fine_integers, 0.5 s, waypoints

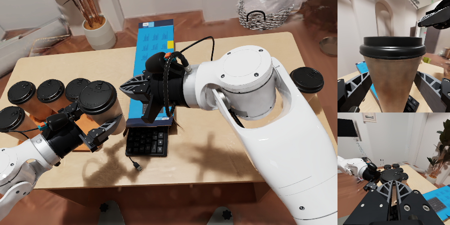R 428 -48 317, 23 92 -31, 97 -24 0, 7. L 445 29 219, 74 -65 -14, -66 -75 -1, 75. Camera 138 -210 703, 51 15 -84, 7 -99 -13
42827,-4795,31714,-16432,-12844,-11969,685,44485,2852,21937,19406,-7422,16918,7500

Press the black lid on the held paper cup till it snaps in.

44033,306,30907,-16959,-12761,-11970,246,45595,4705,21416,21815,-3809,18957,6492
